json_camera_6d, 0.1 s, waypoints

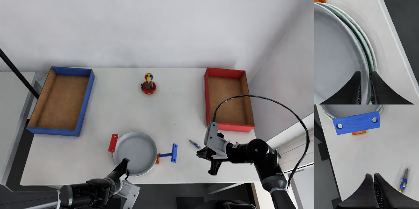R 157 179 715, -59 25 76, 33 -79 52, 6. L -125 262 762, 17 7 98, -41 91 0, 14. Camera 850, 3 -48 -87
{"right": {"position": [0.157, 0.179, 0.715], "rotation": [-0.732, -0.563, -0.383, 0.333, -0.787, 0.520], "gripper": 0.006}, "left": {"position": [-0.125, 0.262, 0.762], "rotation": [0.896, 0.403, -0.188, -0.410, 0.912, 0.004], "gripper": 0.014}}

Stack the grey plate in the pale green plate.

{"right": {"position": [0.157, 0.179, 0.715], "rotation": [-0.736, -0.555, -0.389, 0.331, -0.795, 0.508], "gripper": 0.006}, "left": {"position": [-0.135, 0.260, 0.746], "rotation": [0.883, 0.450, -0.132, -0.455, 0.890, -0.013], "gripper": 0.015}}
